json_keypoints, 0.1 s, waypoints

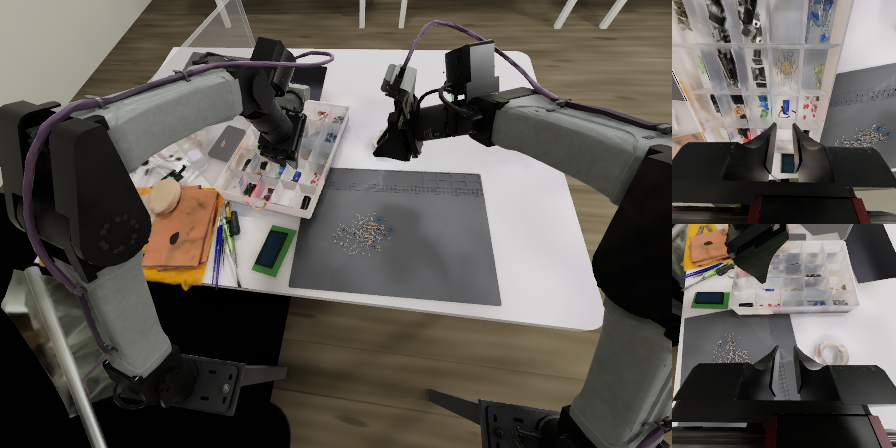R 471 -7 123, 16 89 -43, 98 -18 0, 22. L 453 192 79, 38 -6 -92, -17 -99 0, 25. Camera 62 2 564, 45 12 -89, 13 -99 -7
{"right": {"points": [452.1, -113.2, 174.6, 450.6, -2.9, 123.0, 492.0, -10.4, 122.9]}, "left": {"points": [407.6, 199.0, 189.8, 449.4, 169.4, 78.9, 457.0, 214.0, 79.1]}}

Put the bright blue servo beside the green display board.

{"right": {"points": [451.9, -112.4, 176.4, 451.4, -2.2, 124.4, 492.2, -10.0, 124.2]}, "left": {"points": [408.3, 198.1, 180.8, 450.9, 168.6, 70.2, 458.6, 213.9, 70.6]}}
